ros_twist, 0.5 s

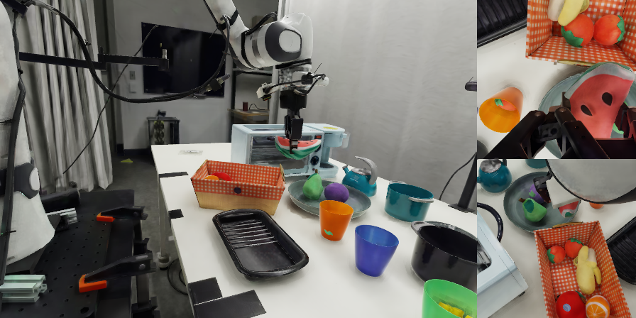R 626 114 187, 3 -8 -100, 39 92 -6, 44. Camera 212 -474 347, 37 89 -27, 93 -37 5

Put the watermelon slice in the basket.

twist: {linear: {x: -0.087, y: 0.075, z: -0.004}, angular: {x: 0.11, y: -0.09, z: 0.00}}
gripper: {position: 0.004}
